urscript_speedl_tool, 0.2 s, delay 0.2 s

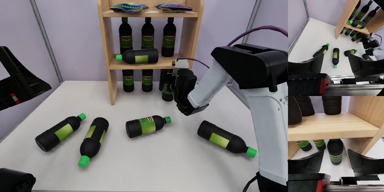R 141 326 659, -2 -8 100, 100 3 2, 87. L -274 177 298, 6 21 98, 94 -35 2, 87. Camera 459, 0 54 84, 100 -1 0

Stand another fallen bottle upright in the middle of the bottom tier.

speedl(in_tool([0.003, -0.005, -0.052, 0.03, 0.00, 0.00]), a=5) # right
rq_move(0) # right
speedl(in_tool([0.000, 0.000, 0.000, 0.00, 0.00, 0.00]), a=5) # left
rq_move(0) # left
